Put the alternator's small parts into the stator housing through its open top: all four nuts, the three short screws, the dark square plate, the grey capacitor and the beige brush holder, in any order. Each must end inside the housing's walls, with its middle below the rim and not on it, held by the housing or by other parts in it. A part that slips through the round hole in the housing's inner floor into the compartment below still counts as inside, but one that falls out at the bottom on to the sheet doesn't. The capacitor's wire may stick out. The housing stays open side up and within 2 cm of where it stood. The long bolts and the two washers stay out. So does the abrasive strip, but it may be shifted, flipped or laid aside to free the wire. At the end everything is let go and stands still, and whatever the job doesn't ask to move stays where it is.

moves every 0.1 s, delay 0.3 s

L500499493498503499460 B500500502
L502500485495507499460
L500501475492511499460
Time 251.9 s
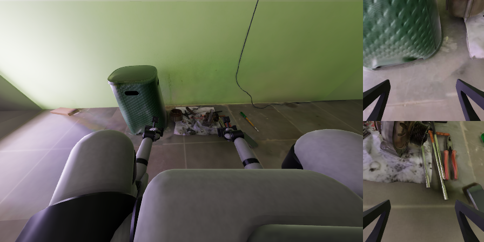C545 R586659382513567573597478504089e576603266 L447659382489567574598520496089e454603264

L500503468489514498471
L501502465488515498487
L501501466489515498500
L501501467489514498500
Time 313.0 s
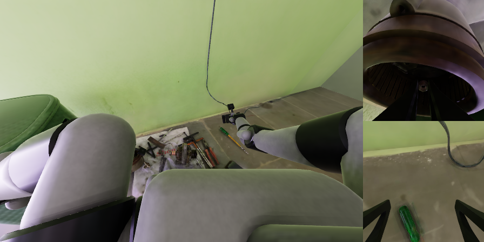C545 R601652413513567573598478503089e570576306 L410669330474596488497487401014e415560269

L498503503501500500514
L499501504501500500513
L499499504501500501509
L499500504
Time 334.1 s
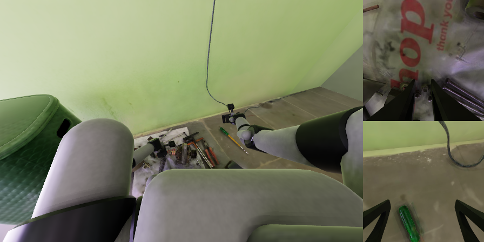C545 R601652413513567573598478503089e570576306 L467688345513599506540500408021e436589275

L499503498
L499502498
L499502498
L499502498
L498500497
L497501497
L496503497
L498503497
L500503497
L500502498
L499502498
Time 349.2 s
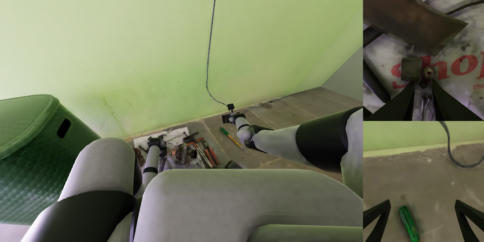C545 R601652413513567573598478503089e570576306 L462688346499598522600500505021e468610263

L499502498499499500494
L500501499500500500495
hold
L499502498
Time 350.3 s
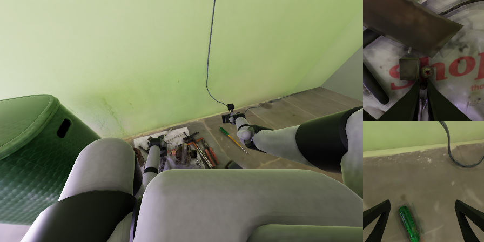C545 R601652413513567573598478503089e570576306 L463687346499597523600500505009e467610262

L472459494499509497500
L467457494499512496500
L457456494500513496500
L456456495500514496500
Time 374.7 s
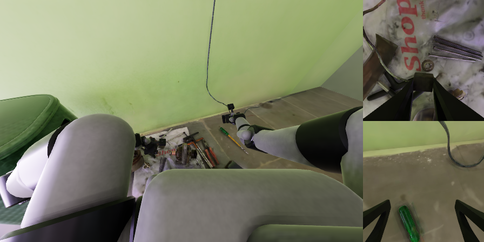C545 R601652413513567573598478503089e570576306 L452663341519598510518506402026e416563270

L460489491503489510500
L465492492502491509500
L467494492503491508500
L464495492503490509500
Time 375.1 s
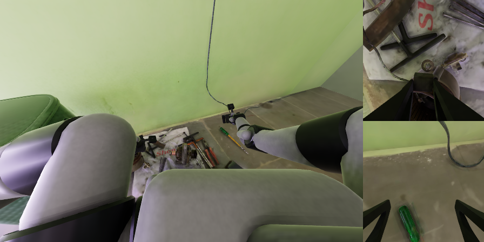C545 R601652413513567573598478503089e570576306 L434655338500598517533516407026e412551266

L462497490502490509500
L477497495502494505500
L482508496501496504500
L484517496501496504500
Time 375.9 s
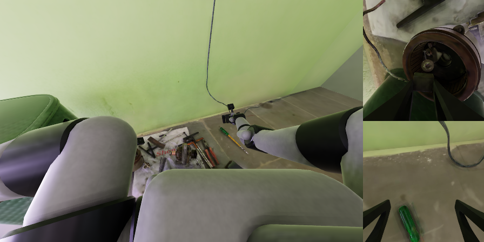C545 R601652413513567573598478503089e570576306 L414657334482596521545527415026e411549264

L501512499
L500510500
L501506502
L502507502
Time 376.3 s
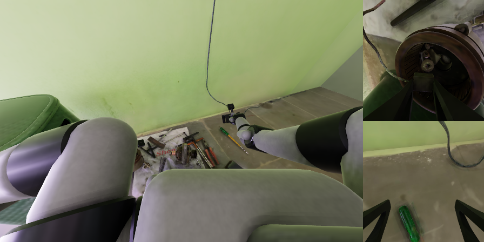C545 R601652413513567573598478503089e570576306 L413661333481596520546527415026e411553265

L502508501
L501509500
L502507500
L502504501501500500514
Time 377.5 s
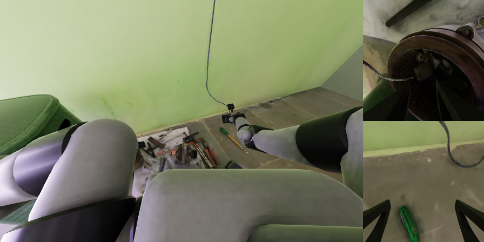C545 R601652413513567573598478503089e570576306 L413665334480596521546528416034e412556265

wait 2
L503487499500500500494
L505473498500500500494
L507469497498504500508
L505473494497507501511
L509485490494512498507
L510494491493516496500
L508498493493518497500
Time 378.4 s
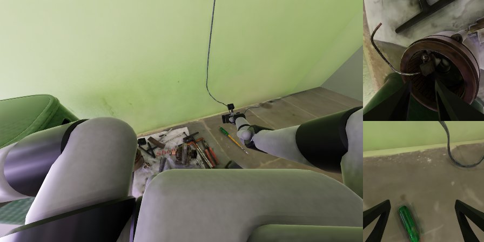C545 R601652413513567573598478503089e570576306 L417655335483596522542527413037e411549264

L509500492493518497500
L511502491493518496500
L512503490492518496500
L509503490492518497500
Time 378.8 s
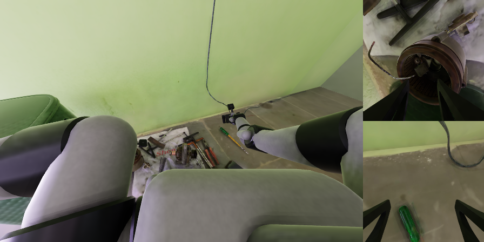C545 R601652413513567573598478503089e570576306 L423653332494598517520517404038e410544263

L510504492493517497500
L510504493493517497500
L511505493493518497500
L516508494494518499500
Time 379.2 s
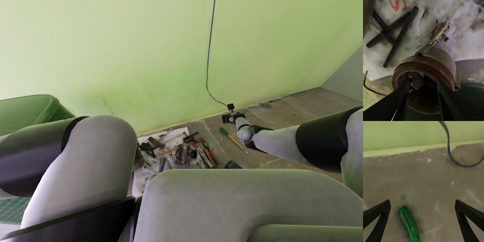C545 R601652413513567573598478503089e570576306 L429654329504600507495507400038e410543263

L519512492494518501500
L523515491493519502500
L522517490493519502500
L520517491493518502500
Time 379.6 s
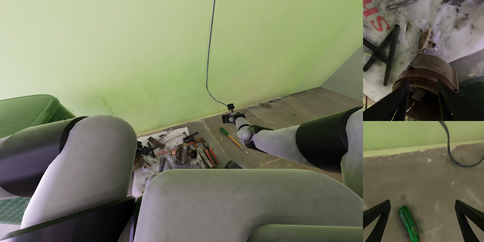C545 R601652413513567573598478503089e570576306 L434657326505600497469499405038e410547264

L518517490493518503500
L516520491497514505500
L515521493500510505500
L511517490499506504500
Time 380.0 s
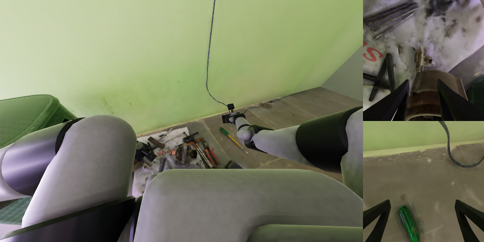C545 R601652413513567573598478503089e570576306 L442662324499599487446489417038e412555266

L503515494500502503500
L497514497501500503500
L495514497501499503500
L499510496
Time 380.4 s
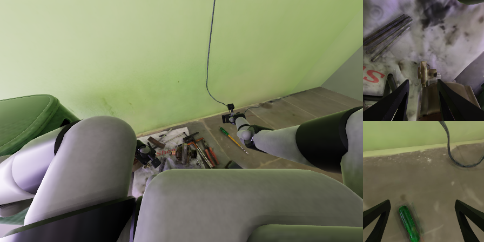C545 R601652413513567573598478503089e570576306 L447669322494599488437487423038e414561267

L500509497
L498509498
L498510497
L499509498
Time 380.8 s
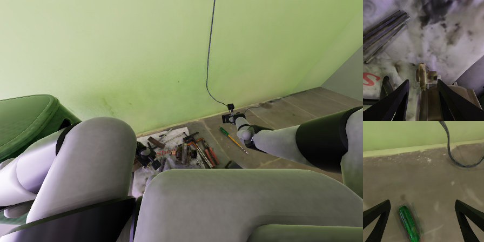C545 R601652413513567573598478503089e570576306 L446672322492599489438486423038e415563267

L499509498
L499507498
L499505498
L500502499
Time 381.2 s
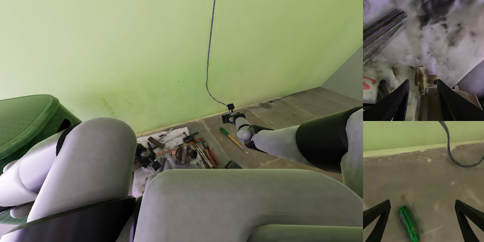C545 R601652413513567573598478503089e570576306 L445675321491599489438486423038e416565267

L500502499
hold
hold
hold
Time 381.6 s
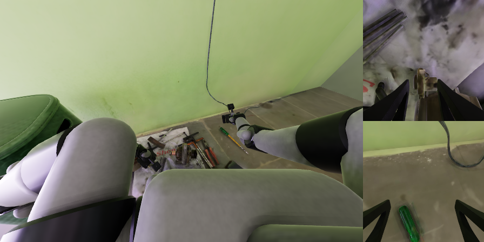C545 R601652413513567573598478503089e570576306 L445676321491599489438486423038e416566267

hold
L499504500
L499507499
L500509498
L501508498
L501508498
L501508498
L501507498
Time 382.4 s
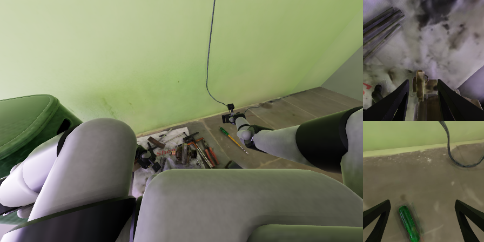C545 R601652413513567573598478503089e570576306 L445679320490599489439485422038e417567267

L500507499
L500507500
L500507500
L501505500
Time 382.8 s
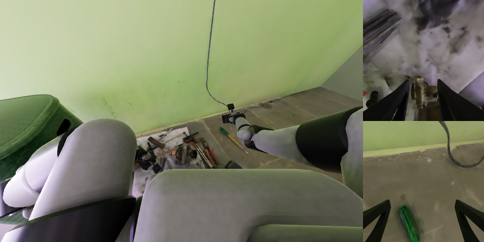C545 R601652413513567573598478503089e570576306 L445681319491599489438485423038e418569267

L501504501
L500503501
L500502501
hold
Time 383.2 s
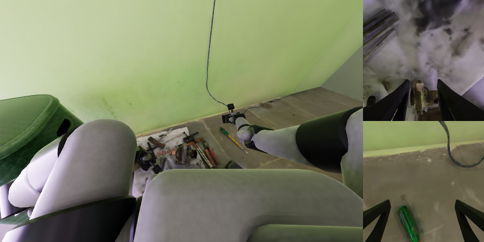C545 R601652413513567573598478503089e570576306 L444683319491599489439485423038e418570267

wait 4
L500501500500501500494
L500501500500500501494
L500501500500500501488
L501501500500500500488
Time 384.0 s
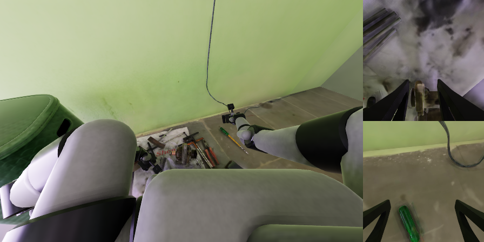C545 R601652413513567573598478503089e570576306 L444684319491599489438485423036e418571267

L500501499500500500488
L500501499500500500494
L500501499499500500494
L500501499500500500494
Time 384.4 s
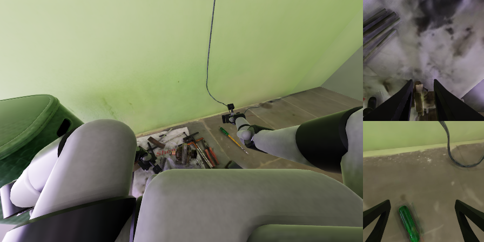C545 R601652413513567573598478503089e570576306 L445684319491599489438486423028e419571267

L500501500500500500504
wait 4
L503496499
L507492498
L509477500
L505465501
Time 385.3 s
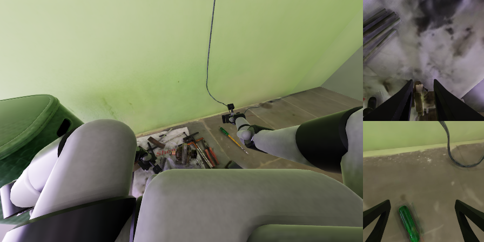C545 R601652413513567573598478503089e570576306 L445683319491599489438486423028e418570267

L497451506500493502500
L491444507499486502500
L487443506498482502500
L485446505498481502500
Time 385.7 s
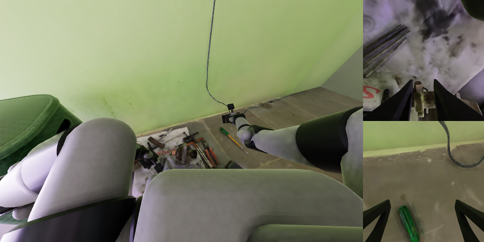C545 R601652413513567573598478503089e570576306 L449671320492599488440486421028e415562266

L481459508498480502500
L478471511498480502500
L480485511498480502500
L485493508498480501500
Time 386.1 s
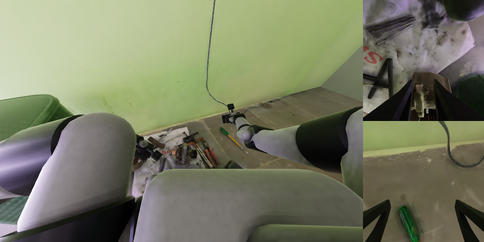C545 R601652413513567573598478503089e570576306 L446650321496598483463482409028e411548266

L487497506497479501500
L488498507498480501500
L488499510499480501500
L489501510498480500500
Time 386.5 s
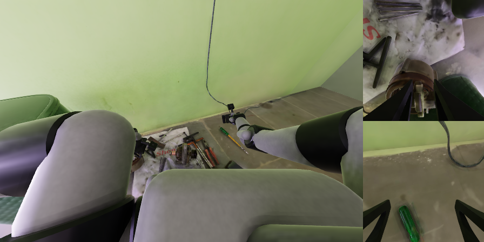C545 R601652413513567573598478503089e570576306 L439646323499598478491478403028e411544266

L487502511498480500500
L487503511498480500500
L487505510498480500500
L487506510498480500500
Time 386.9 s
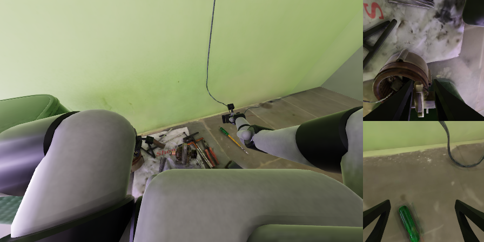C545 R601652413513567573598478503089e570576306 L434646327505597476519475405028e411547268

L487506510498480500500
L487507509498479500500
L488507510498479500500
L488508510498480500500
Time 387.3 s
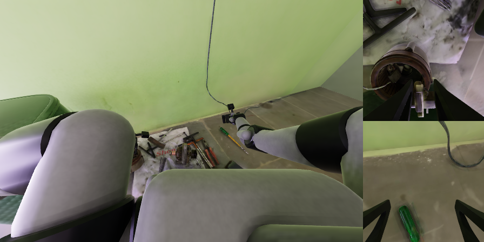C545 R601652413513567573598478503089e570576306 L428647331511596476545473415028e413551270

L489508510498480500500
L489509508498480500500
L491512506498482500500
L493515505498484500500
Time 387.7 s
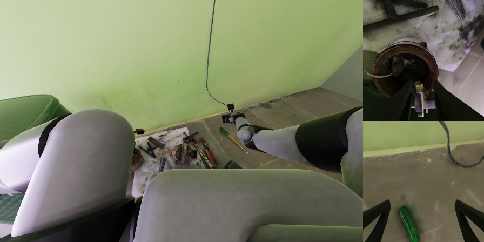C545 R601652413513567573598478503089e570576306 L422650334518596477568471432028e415556273

L498522500499491500500
L501524498
L502523496
L500517498
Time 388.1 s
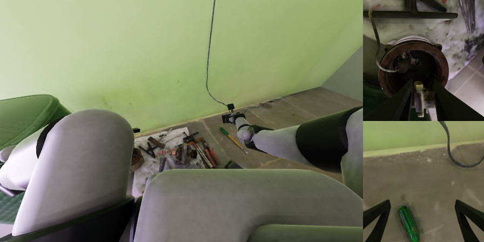C545 R601652413513567573598478503089e570576306 L418655336522595479581471449028e417562275

L500513500
L499510501
L500509501
L500509500
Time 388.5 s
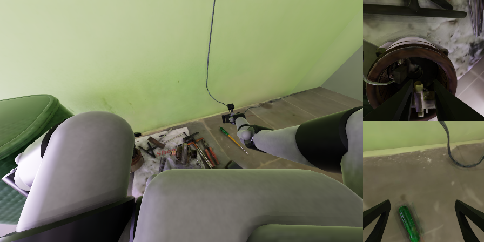C545 R601652413513567573598478503089e570576306 L419662334522595478581469450028e419566275

L500509500
L499509501
L499509500
L499506501
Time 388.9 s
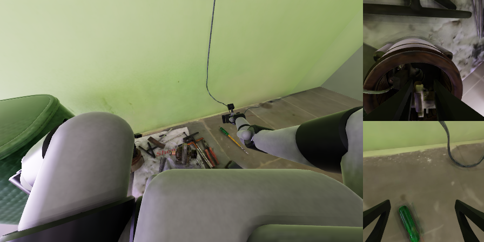C545 R601652413513567573598478503089e570576306 L420665333522595478581469449028e420568276

L499502502501501500514
L499500503501500500508
L499500502
L499500502
